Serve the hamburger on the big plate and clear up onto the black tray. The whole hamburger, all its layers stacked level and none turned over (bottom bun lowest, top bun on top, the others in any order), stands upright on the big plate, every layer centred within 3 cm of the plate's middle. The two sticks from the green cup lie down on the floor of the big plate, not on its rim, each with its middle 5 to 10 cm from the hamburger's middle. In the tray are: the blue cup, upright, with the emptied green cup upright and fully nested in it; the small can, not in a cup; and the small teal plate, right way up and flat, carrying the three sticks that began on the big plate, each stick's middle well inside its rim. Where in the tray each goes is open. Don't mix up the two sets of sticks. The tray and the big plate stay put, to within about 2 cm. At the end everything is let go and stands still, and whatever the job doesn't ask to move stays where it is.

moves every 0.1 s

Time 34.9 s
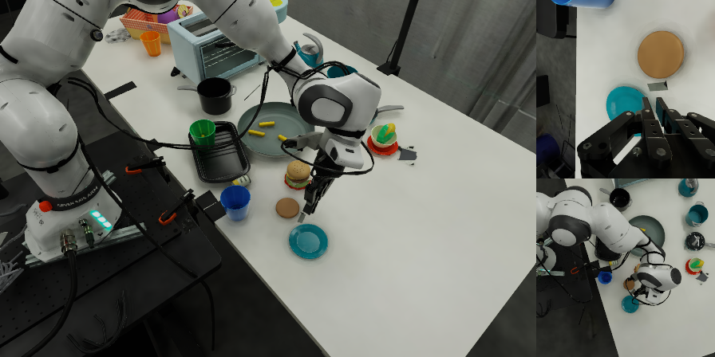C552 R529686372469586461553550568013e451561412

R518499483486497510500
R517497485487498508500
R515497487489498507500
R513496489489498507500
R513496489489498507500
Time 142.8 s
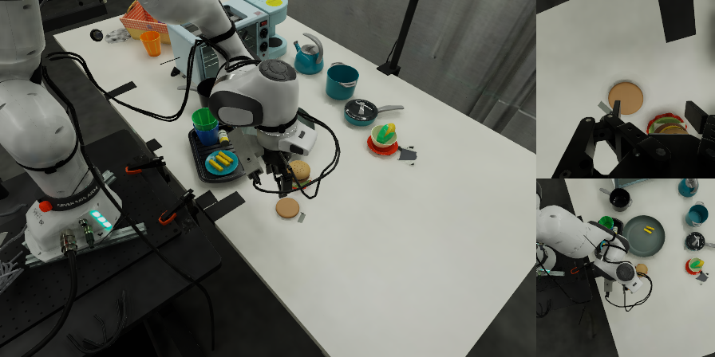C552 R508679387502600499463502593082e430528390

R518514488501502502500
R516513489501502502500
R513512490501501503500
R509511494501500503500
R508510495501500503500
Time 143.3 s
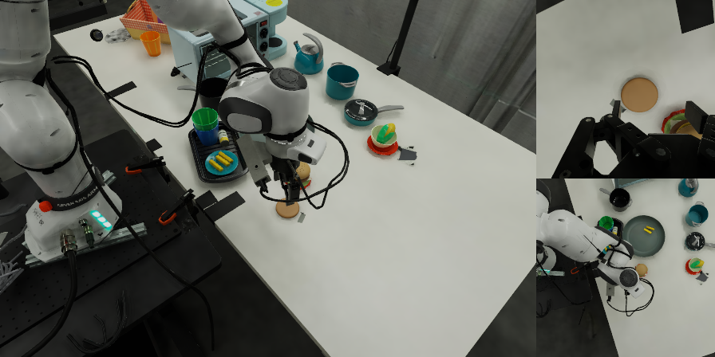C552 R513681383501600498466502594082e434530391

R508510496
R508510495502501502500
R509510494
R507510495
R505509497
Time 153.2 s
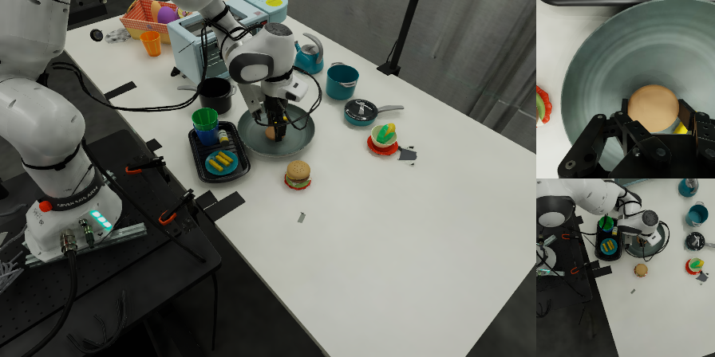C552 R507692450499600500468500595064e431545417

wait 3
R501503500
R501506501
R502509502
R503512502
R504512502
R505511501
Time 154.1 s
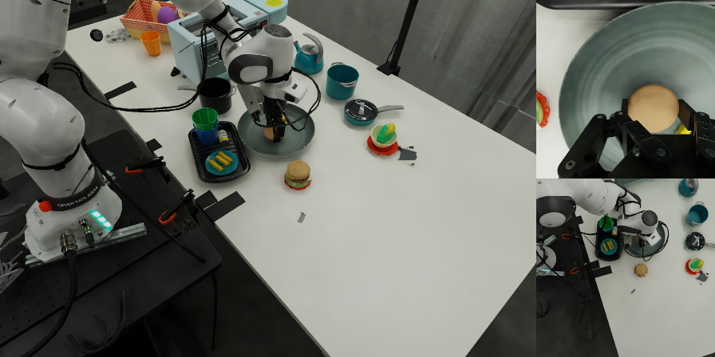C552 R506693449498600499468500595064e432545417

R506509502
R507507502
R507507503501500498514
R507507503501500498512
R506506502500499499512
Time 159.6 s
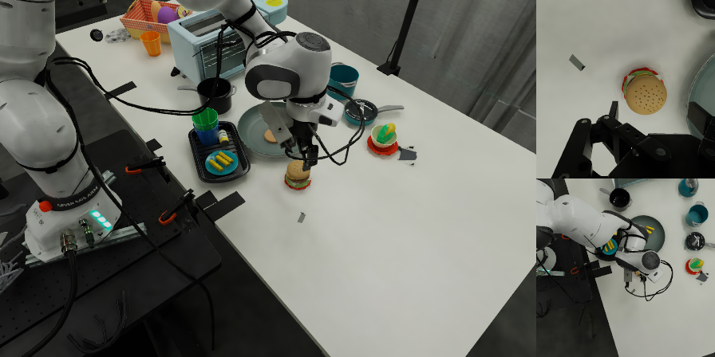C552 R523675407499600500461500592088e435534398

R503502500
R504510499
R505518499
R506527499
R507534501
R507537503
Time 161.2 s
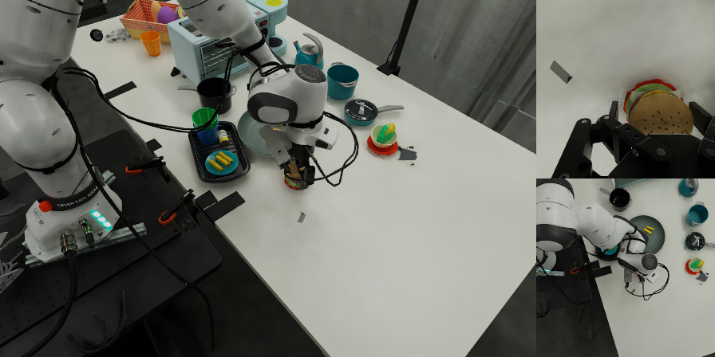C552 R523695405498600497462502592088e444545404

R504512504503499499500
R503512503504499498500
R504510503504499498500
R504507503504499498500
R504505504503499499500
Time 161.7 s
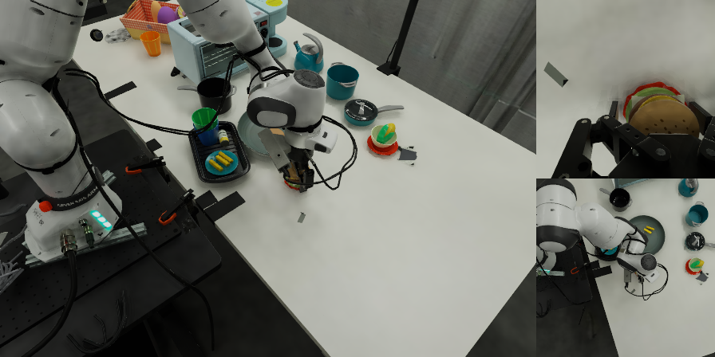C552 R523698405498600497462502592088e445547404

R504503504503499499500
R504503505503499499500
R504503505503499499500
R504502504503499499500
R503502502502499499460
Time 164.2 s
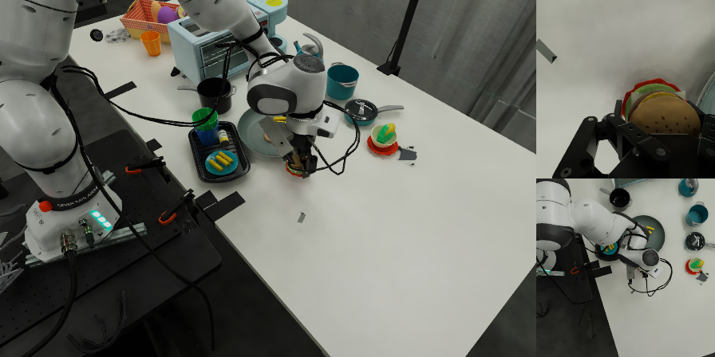C552 R525691413501600501457500590078e442543404

R475465529499495502490
R473476530498495502490
R473483530498495502490
R474487530498495502490
R476489530498495502490
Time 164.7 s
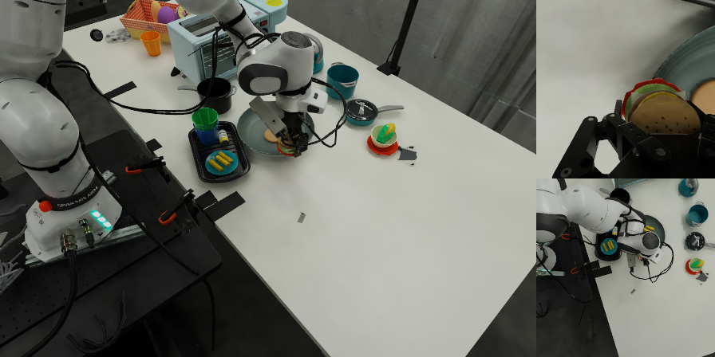C552 R518685428501600501449499586078e436540406

R477491531498495502490
R478493532498494502490
R481496532498495502490
R485498530498495501490
R491498522498497501490
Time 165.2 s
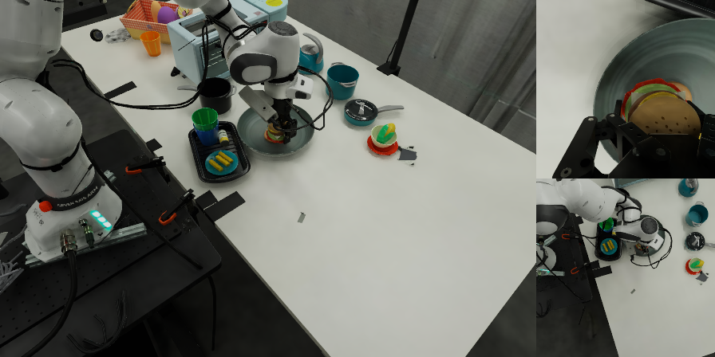C552 R510686442500600502442498581078e432540410

R495502516497497501490
R498503511497498500490
R500504509497499500490
R501503508
R502501508498499500490
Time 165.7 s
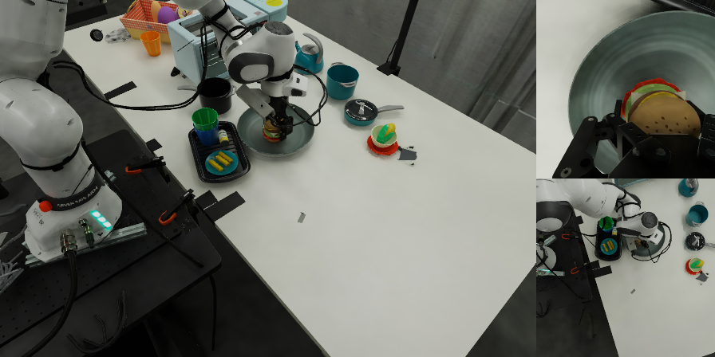C552 R507690448499600501439498579078e432542414

R503498505
R503498502
R503499499
R503501498
R503502498
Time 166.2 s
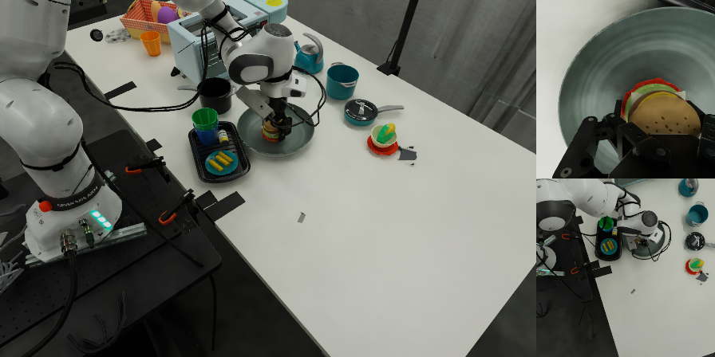C552 R506692450498600501438498578078e433544415

R504500499
R505498499
R506495499
R506493499
R506493499
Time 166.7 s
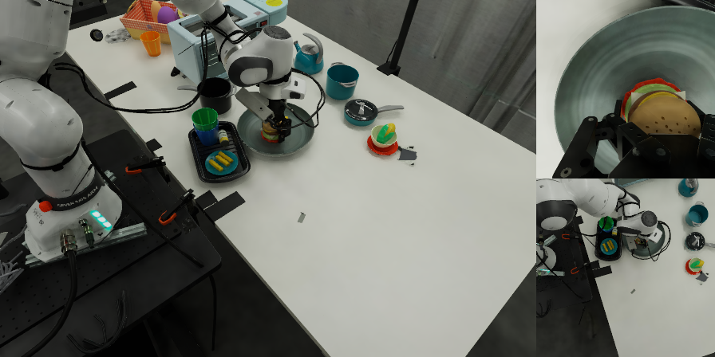C552 R506694450499600500437499578078e433545416

R505493499
R505493498
R503494497
R502495496
R500496496
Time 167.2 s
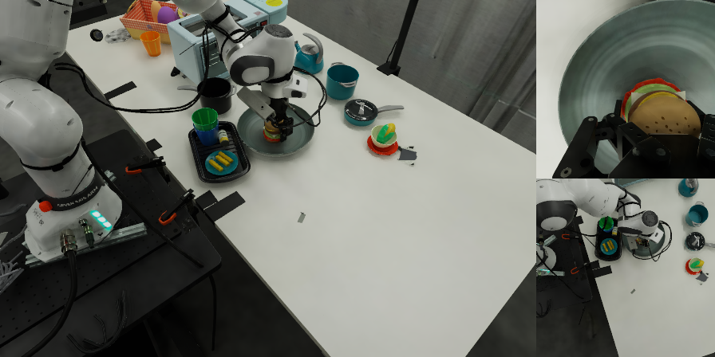C552 R508693450500600500439500579078e433545416

R498496498
R497497499
R496498499
R496499499
R496499498
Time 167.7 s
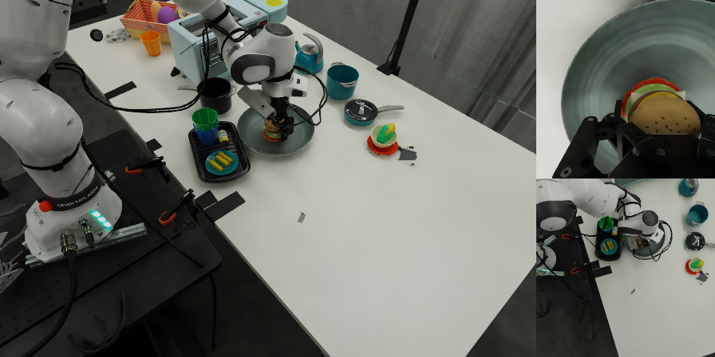C552 R508692450500600500438500579078e433545415

R496500498
R497500498
R498500499
hold
hold
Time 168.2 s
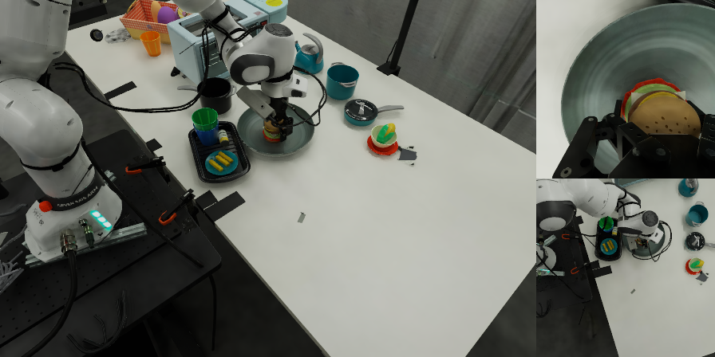C552 R507692449499600500439500579078e433544415

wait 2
R501504501
R503508502
R503508502
R503508502
R503508502
R503508502
R504507503500500499514
R504505504500500499509
R505503505501500499509
R504501505501500499505
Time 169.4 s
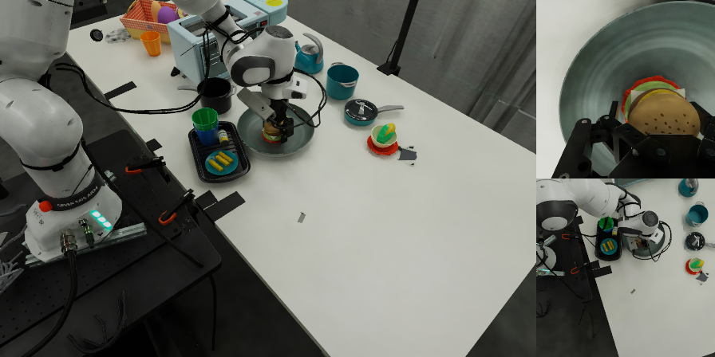C552 R508694449499600499438500579088e434546416

R503501503
R501501502
hold
hold
hold
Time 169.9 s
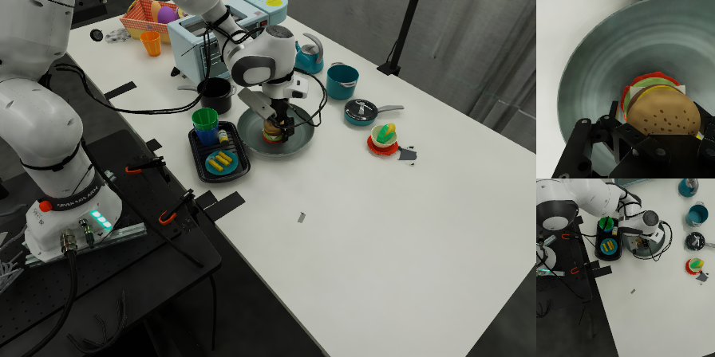C552 R508694450499600499438500579087e434546416

hold
hold
R498491498
R497483497
R497471497
R497459496
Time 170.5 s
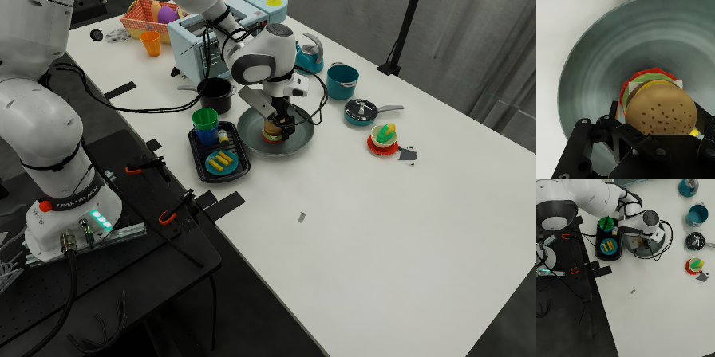C552 R509692451501600501439500579087e433545415

R496451495
R493448493
R490447492498500502500
R489449491497500502500
R487451490497500502500
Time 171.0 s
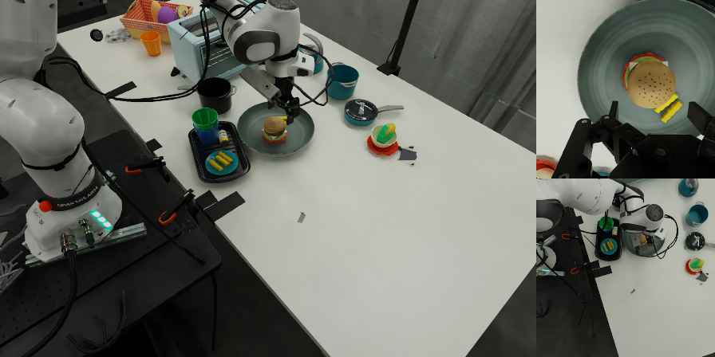C552 R511676453501600502438499579087e428537410

R487453489497500502500
R487460489497501502500
R487468488497501502500
R488479488497501502500
R488488488497500502500
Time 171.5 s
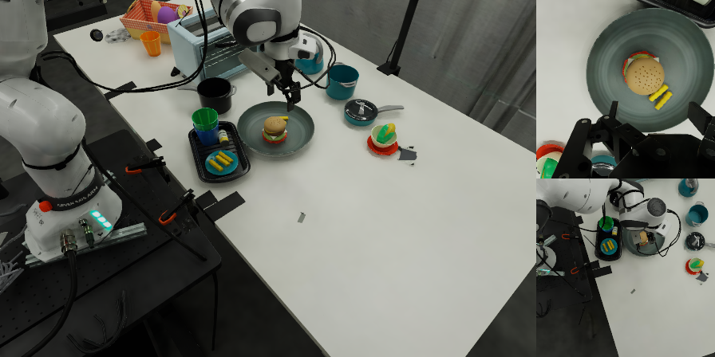C552 R511664453501600502438499579087e424532405

R489493488497500502500
R489495488497500502500
R490495489497500502500
R490494489497500502500
R492494492
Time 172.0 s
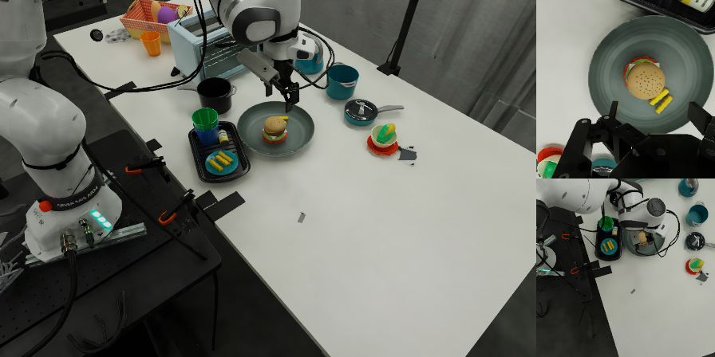C552 R510664451500600501438500579087e424531405

R494494495
R496496497
R498499499
hold
R501502500
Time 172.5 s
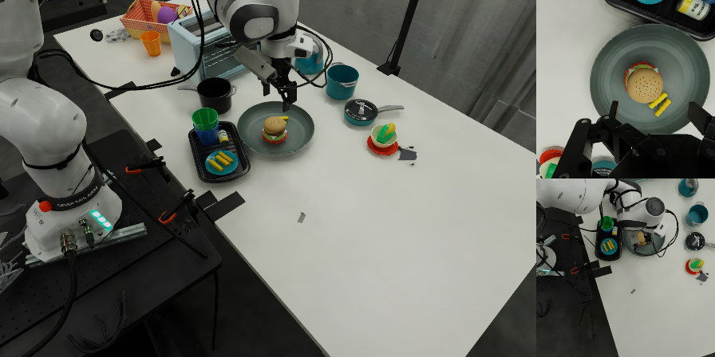C552 R508662450499600500438500579087e422530403

R502502501
R502501501
R502501501
R502501501
R502501501
R502501501
R502501501
R502501501
R502501501
R502501501
R502501501
R502501501
R502501501
R502501501
R502501501
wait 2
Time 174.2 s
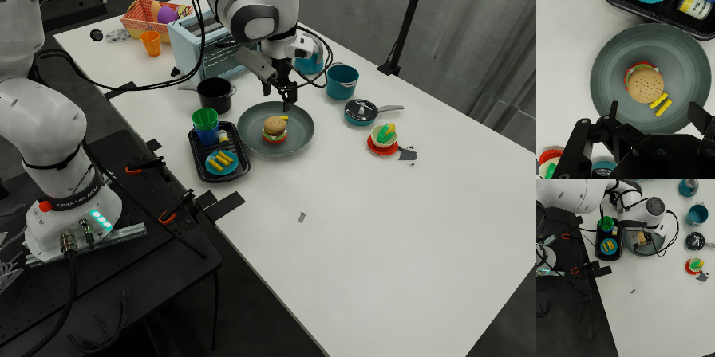C552 R508663450499600500438500579087e423530404

done
